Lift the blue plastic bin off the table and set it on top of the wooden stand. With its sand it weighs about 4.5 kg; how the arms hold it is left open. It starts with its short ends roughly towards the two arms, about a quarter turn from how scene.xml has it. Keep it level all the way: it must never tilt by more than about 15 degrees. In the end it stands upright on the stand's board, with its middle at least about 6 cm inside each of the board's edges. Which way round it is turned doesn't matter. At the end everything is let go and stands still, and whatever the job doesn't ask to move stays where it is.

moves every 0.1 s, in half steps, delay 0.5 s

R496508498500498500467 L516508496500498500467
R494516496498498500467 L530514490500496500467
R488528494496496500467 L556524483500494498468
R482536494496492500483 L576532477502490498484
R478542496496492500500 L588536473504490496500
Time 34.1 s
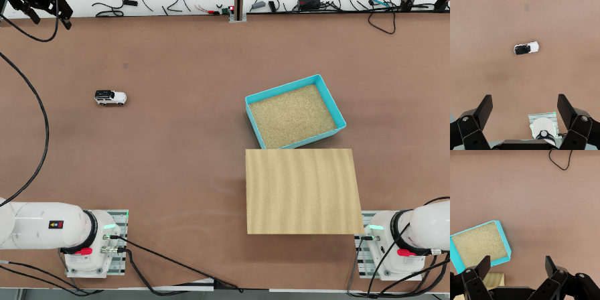C572 R630649398498600500600502497088e641589280 L378653393494600496598505482088e381588275

R478544496498490500500 L594536467504488496500
R478544496498488502500 L593532461504488496500
R480544494498488502500 L591530457504488494500
R480544494496488502500 L589528457506488494500
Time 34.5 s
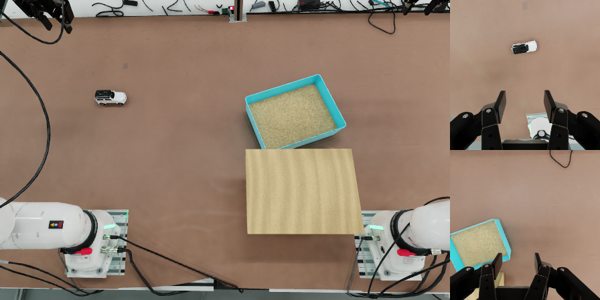C572 R630651397498600498600502498056e641589280 L381656392494600495598506483056e381588275

R478544494496488502500 L587528457506488494500
R478544496496488502500 L587530457506486496500
R476544496498490502500 L587530457504486496500
R476544496498490502500 L587530457504488496500
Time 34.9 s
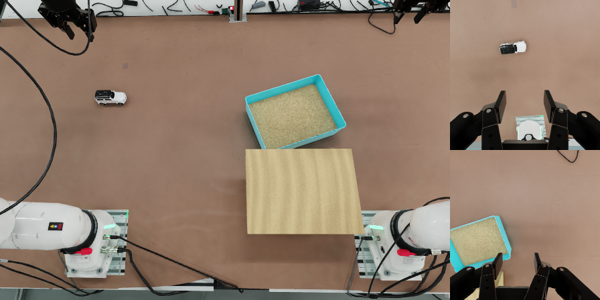C572 R627658395499600495600501501055e640589281 L395662390494600495599505488056e383588274

R476542496498490502500 L587530459504488494500
R478542494498488502500 L587530459504488494500
R478542494496488502500 L585530459504486494500
R478544496496488502500 L585530459504486494500
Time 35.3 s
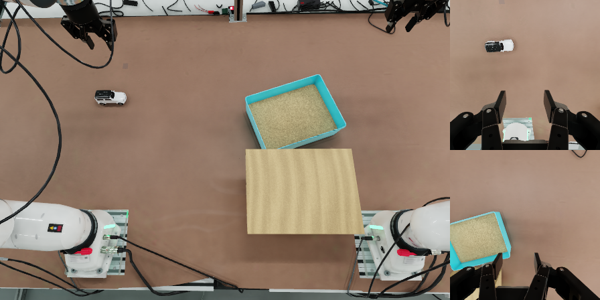C572 R625665394499600492600501505055e640590282 L407668385496600496600504493056e384587272

R478544496496488502500 L585530461504488494500
R478544498498488502500 L585530461504488494500
R478544496498488502500 L587532463504488496500
R478544496498490502500 L587534465504486496500
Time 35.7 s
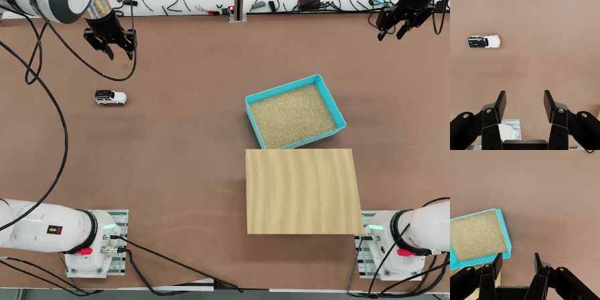C572 R622670393499599489600502508055e639590283 L419674382497600496600503498056e386587271

R478544494496490502500 L588536467504486494500
R480544496496488502500 L588538469502486494500
R480544496496488502500 L590540471502488494500
R480544498498488504500 L590542473500488494500
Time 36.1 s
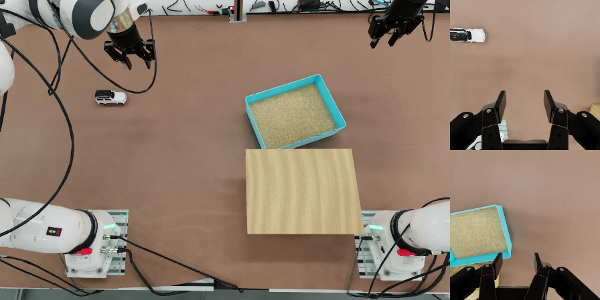C572 R619678391500599486599502512055e638591285 L433680377499600497600501504056e387587271

R478544496498488502500 L592542475500488494500
R478544496498488502500 L592544475500488494500
R478544494496490502500 L592544477500488494500
R478544496496490502500 L590544477500488496500
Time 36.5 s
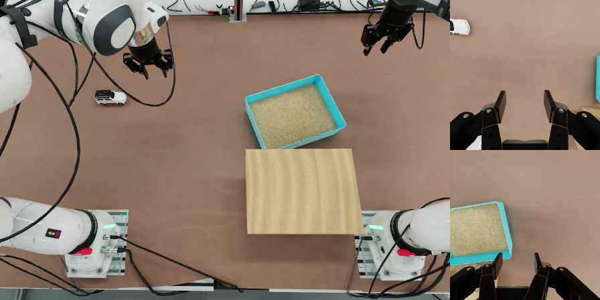C572 R617684390500599483599502515055e638592287 L444684372500600499600500509056e389587270

R480544496496488502500 L590542477500488496500
R480546498498488502500 L590542479502488496500
R480546496498488502500 L590540481502488498500
R480544496498488502500 L590540483504488498500
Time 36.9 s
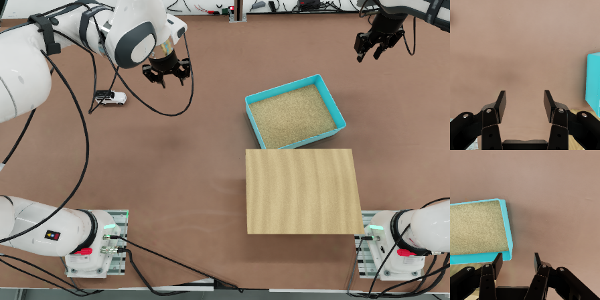C572 R614691389501598481598503520055e637593289 L458691368502600499599498515056e392588273

R482544496496488502500 L590538487504488500500
R482544496496488502500 L590540487504488500500
R482544498496488502500 L592540489504490500500
R482546498498488502500 L592542489504490498500
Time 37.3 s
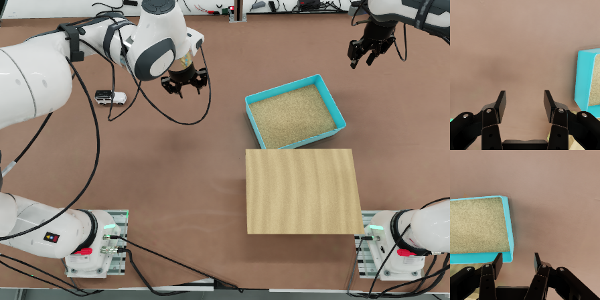C572 R612698387501597478597504523055e636594292 L471698363505600499598496521056e395590277

R482546498498488502500 L594542489502490498500
R482546496498490502500 L594542489502492498500
R482546496500492500500 L594542489502494500500
R482544496500494500500 L594542489
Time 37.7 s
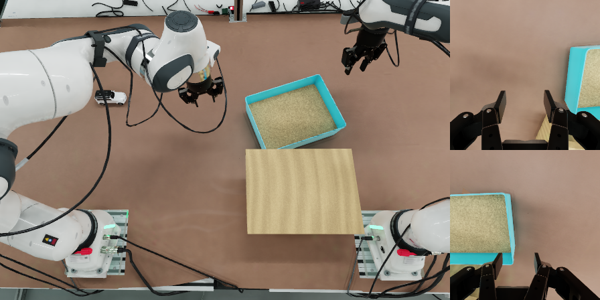C572 R609704386502597475596505527055e635595295 L483705358506600500596495527056e399592282

R482544496 L596542489
R484544496 L596544489
R484546496 L596544489
R484542496 L592542493
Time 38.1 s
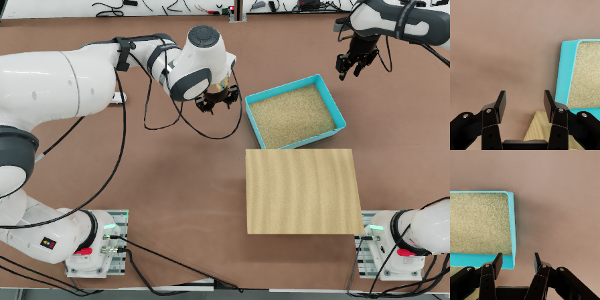C572 R607711385502596473595507530055e634597298 L495711355507600501595494531056e404596288

R486538496 L582538497
R486532498 L570532501
R490520500 L548520507
R492516500 L540514509
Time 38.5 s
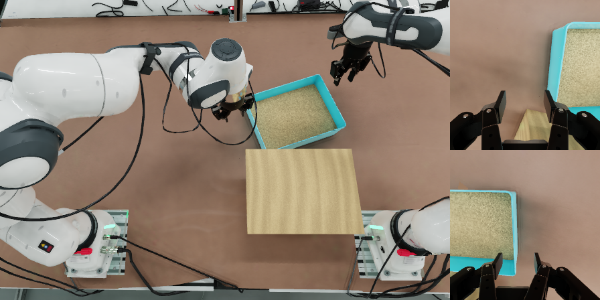C572 R605717384502596472595507531055e633599300 L506717351506600500594494532056e410600292

R492514500 L534510510
R492514500 L532508508506498500500
R492512500 L530508506506498500500
R492512500 L528508506
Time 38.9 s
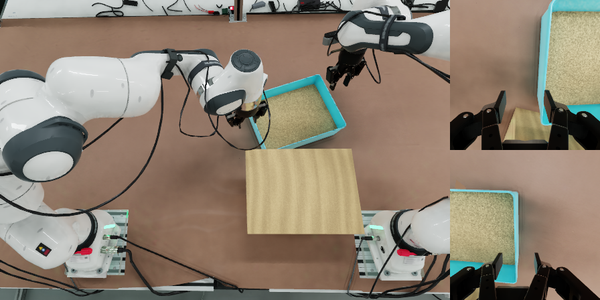C572 R603723383502596472594508533055e632600302 L518724347507600499595494532056e417606297

R492512500 L528508506
R494512500 L528508508
R494512500 L528508508
R494510502 L524506510
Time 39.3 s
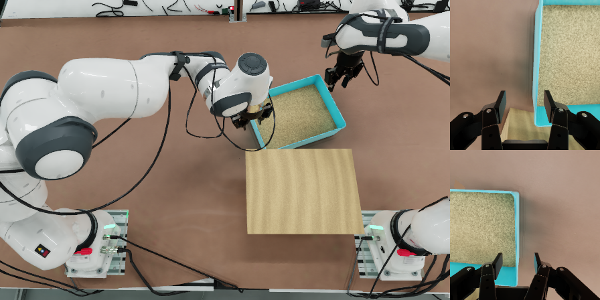C572 R602725383502596472594508533055e632601303 L522726347507600499594493532056e420609298

R494506502 L518504510
R496504502 L514500512
R496502502 L510498512
R496502502 L510498512
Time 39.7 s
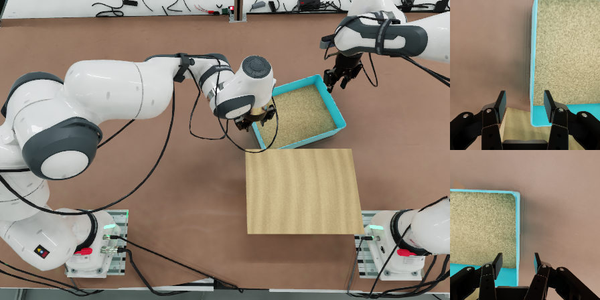C572 R602726382502596472594508533055e632601303 L524727346507600500594493533056e421611299

R496502502 L510498512
L508498508
L506500506
hold
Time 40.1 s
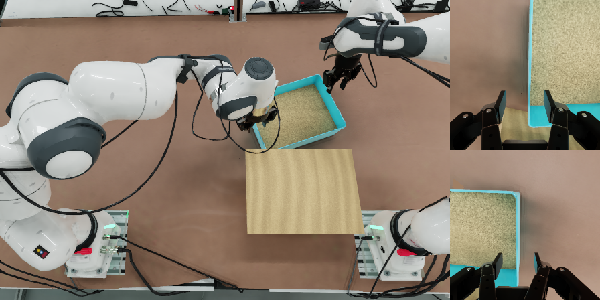C572 R601727382502596472594508533055e632601304 L526728346507600499594493533056e422612299

hold
hold
hold
hold
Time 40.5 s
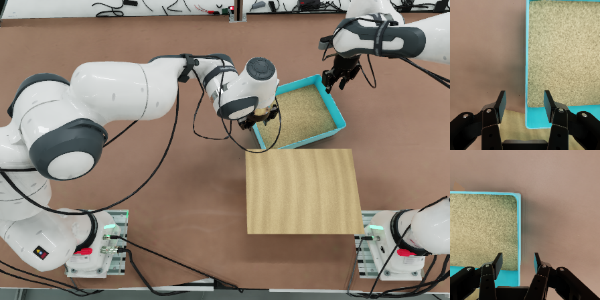C572 R600727383502596472594507532055e632601304 L527727347507600502594493533056e423612299

hold
hold
hold
hold
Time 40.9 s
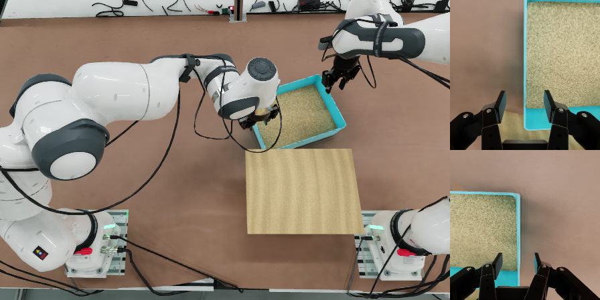C572 R601728383503596473594507532055e632601304 L527728347507600502594493533056e424613299

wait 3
R498518500 L500520500
R494540498 L502540502
R492558498 L504558502
R490568498 L508568504
R488566500 L512566504
R488558502 L514556504
R490548504 L514544504
R492538504 L514532506
R494532504 L514524506
R494526504 L512520506
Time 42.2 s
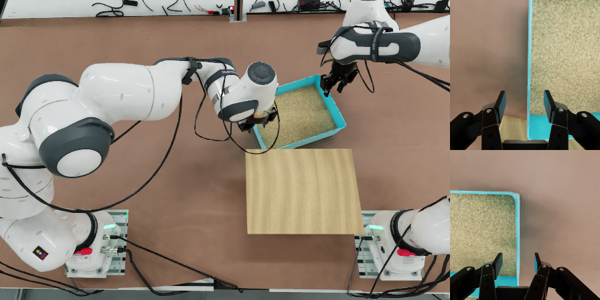C572 R600734382502596473594507532055e631602305 L526734347506600501594494533056e425615301

R494526504500500500490 L512520504502500498490
R494528504500500500490 L512522504502500498490
R496528504500500500490 L512522504502500498490
R496524504 L512518504
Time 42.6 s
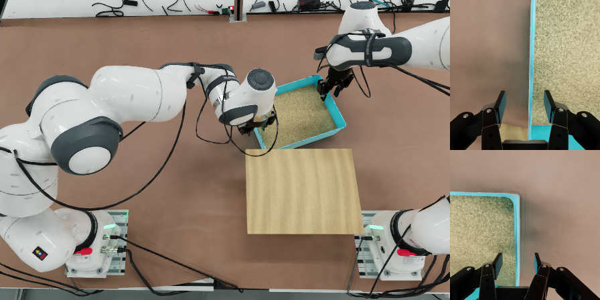C572 R600740382502596473594507532055e631605308 L526741347506600501594495533056e427618302

R496518504 L512514504
R496514504 L510510504
R496510504 L510506504
R496510504500500498460 L508504504502500496460
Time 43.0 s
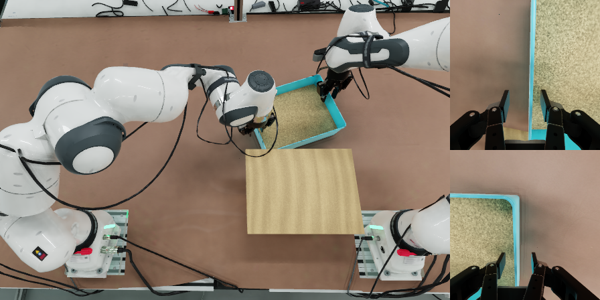C572 R600742382502596473594507532046e630606309 L526743347505600501594495532046e428619303

R498510504500500498460 L506502502502500498460
R498508504500500498460 L502502502502500498460
R498504504500500500471 L500502500500500500472
R500500506500500500487 L498500500500500500488
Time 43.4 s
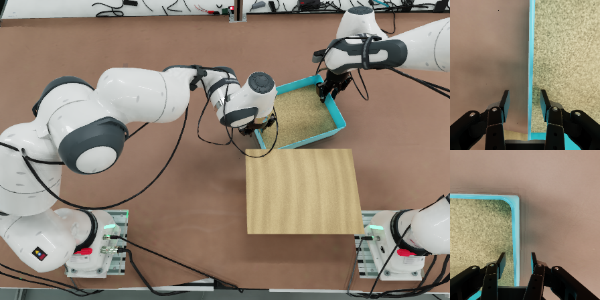C572 R600744382502596473594507532045e630607310 L527745348505600501594495532046e428621303

R502498506500500500495 L496500498
R502498506 L496500498
R500498506 L496500498
R500498506 L496500498
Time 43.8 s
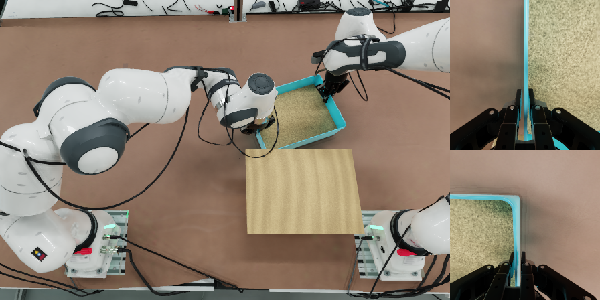C572 R599745381502596473594507532009e630607310 L528745348507600502594493532009e429621303

R500498506 L496500498
R500498506 L496500498
R500498506 L496500498
R500498506 L496500498
R500498506 L496500498
R500498506 L496500498
R500498506 L496500498
R500498506 L496500498
R500498506 L496500498
R500498506 L496500498
R500498506 L496500498
R500498506 L496500498
R500498506 L496500498
R500498506 L496500498
R500498506 L496500498
R500498506 L496500498
R500498506 L496500498
R500498506 L496500498
R500498506 L496500498
R500498506 L496500498
R500498506 L496500498
R500498506 L496500498
R500498506 L496500498
R500498506 L496500498
R500498506 L496500498
R500498506 L496500498
R500492506 L500492500
R500486506 L502486502
R500482506 L506478504
R498476508 L508470506
R498470508 L512462508
R498462508 L514454510
R498454508 L518442512
R498444508 L522432514
R500436510 L524424516
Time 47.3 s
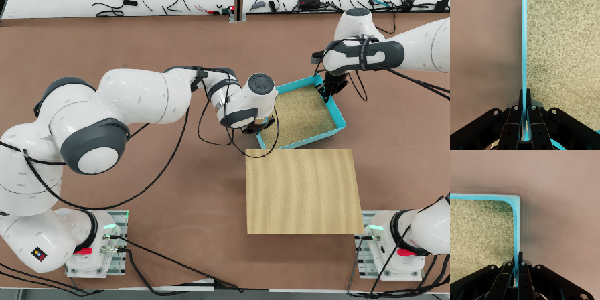C572 R599745381503596473594506533005e630607311 L528745348507600502594493532005e429621303

R502428510 L526416516
R504418510 L528404518
R508406508 L532394518502500494495
R508392508 L532380518502500492495
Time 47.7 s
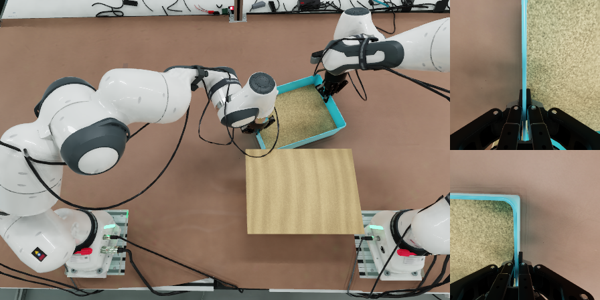C572 R599745381503596473594506533005e629607311 L528745348505600502594494532005e429621303

R510378508 L534370518502502492495
R510368506 L534360516502502490495
R510360504 L532354516502502490495
R510354500 L532352514502504490495
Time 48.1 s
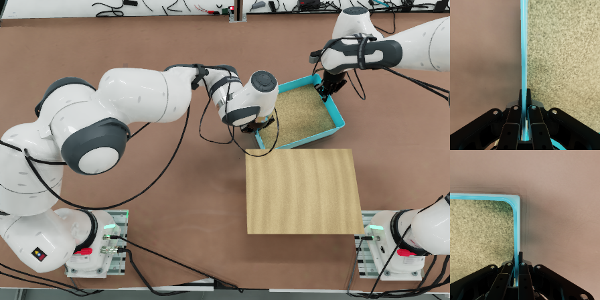C572 R598745382503596473594507533005e629608311 L527744348503600501594497533005e429621303

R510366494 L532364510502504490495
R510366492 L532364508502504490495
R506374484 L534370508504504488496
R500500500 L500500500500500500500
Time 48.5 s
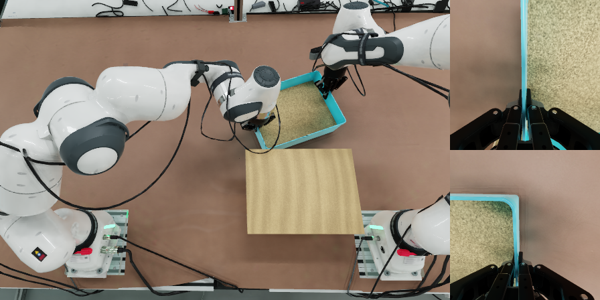C572 R598742384503596472594506533005e629608311 L527740350502600501594498534005e429620303

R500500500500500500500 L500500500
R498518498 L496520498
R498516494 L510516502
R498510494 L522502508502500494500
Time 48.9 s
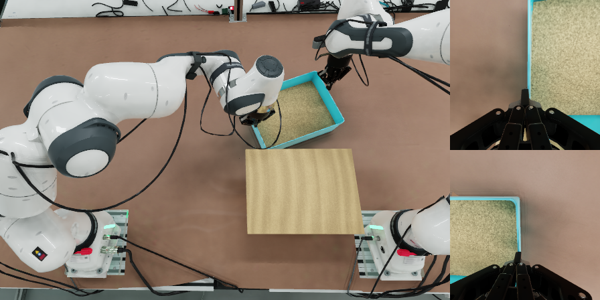C572 R597732388503596474594506533000e630605309 L525731350499600501594501534000e427617301

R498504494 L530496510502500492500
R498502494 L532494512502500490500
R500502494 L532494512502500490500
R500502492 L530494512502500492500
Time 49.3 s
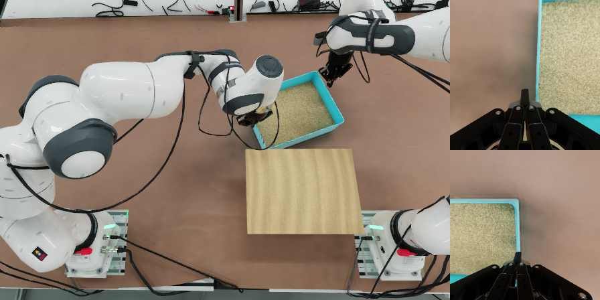C572 R598730389503597474594506532001e630605308 L521731349495600500594504534000e426615300

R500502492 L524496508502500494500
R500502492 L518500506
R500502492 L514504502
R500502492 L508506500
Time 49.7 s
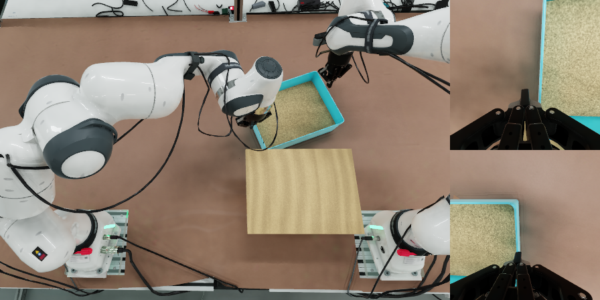C572 R598731390503597474594506532001e630606309 L521731349495600500594504534000e426615300

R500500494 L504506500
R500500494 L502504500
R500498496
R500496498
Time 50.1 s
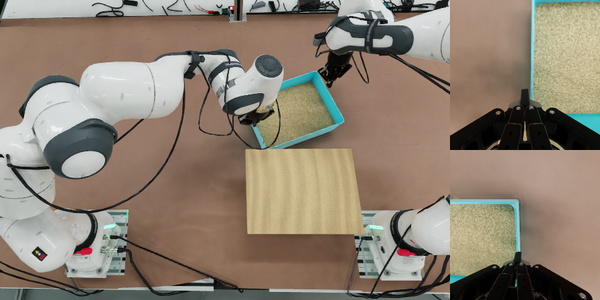C572 R598731390503597474594506532001e630606309 L524730350498600501594501534000e426615300

R502496498
R502494500 L498496498
R502494500 L498498498
R502494500 L498498498
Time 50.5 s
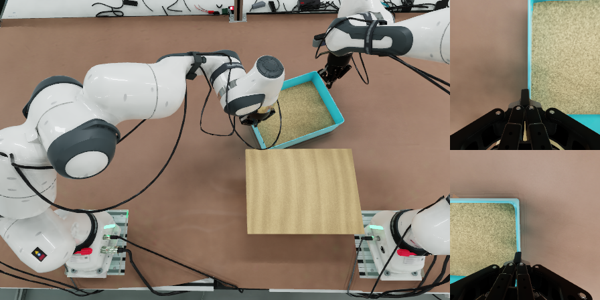C572 R597731389503597474594506533001e630606309 L525731350499600501594501534000e427616300

R504494494500500500540 L504496500500500496540
R504492490500498500540 L508494502502500490540
R506492486498496500540 L514492504502500486540
R506492482498496502540 L512492504502500484540
R506492480498496502529 L502494502502500488529
R506492482498496502516 L496494500502500490516
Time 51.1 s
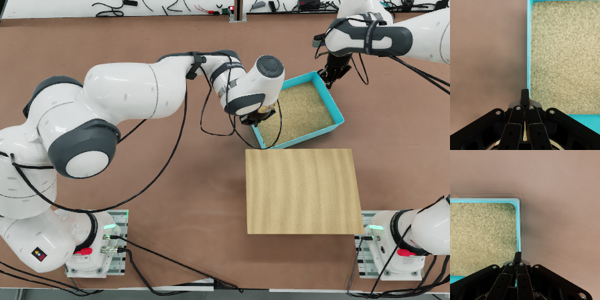C572 R597731389503597474594506533001e630606309 L525731350499600501594501534001e427617301

R502512484 L492514498500500494500
R498532488 L490530496
R496548490 L490546496
R494556494 L494554498
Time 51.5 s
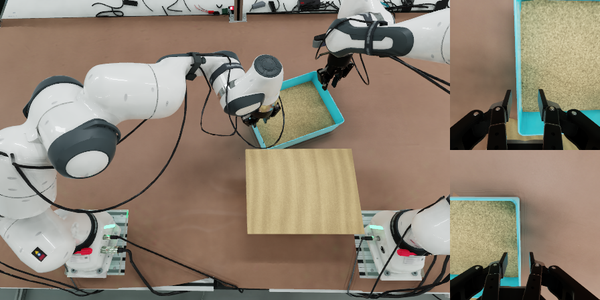C572 R598731388503597474594506533039e630605308 L529730351505600502594495535040e427617301

R494556498 L498554498
R494554502 L498548500
R494550506 L498540500
R496544506 L498530500
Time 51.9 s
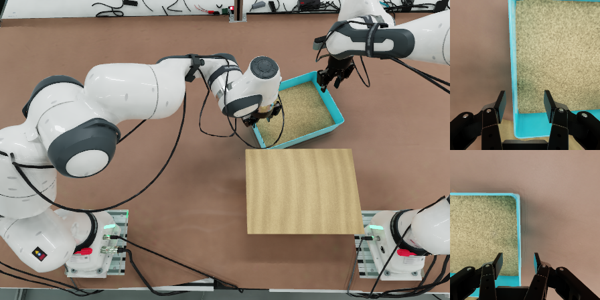C572 R598732386503596474594506533055e630604307 L530731352508600503593491535056e427617301

R496538508 L500524500
R496532508 L500518502
R496530508498496500490 L500518502504504500490
R496532508498496500490 L498520502504502500490
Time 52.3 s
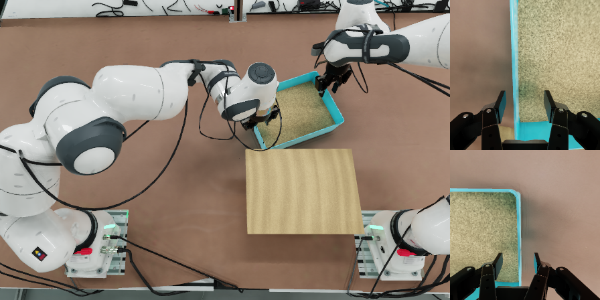C572 R598738385503597474594506533055e630606309 L530739352509600502593491536056e428620303

R496530508498496500490 L498520504504502500490
R496526508 L498516504
R496522508 L498512502
R496518510 L498508502
